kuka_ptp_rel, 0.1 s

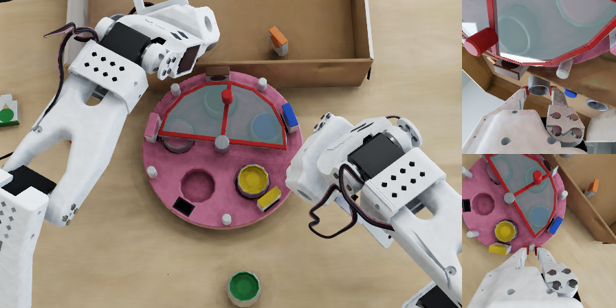R joints -38 -34 39 55 -71, 173 -87 51, 40 21 -89, 74 -64 18, 8. L joints 30 39 -43 51 133, 306 8 53, 57 -35 -74, 0 91 -42, 27. Camera -120 -2 700, 42 -3 -91, -4 -100 1

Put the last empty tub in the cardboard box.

R: GRIP(0.0)
L: PTP_REL {A1 0.06, A2 -0.12, A3 -0.42, A4 0.39, A5 -0.27}
L: GRIP(15.9)
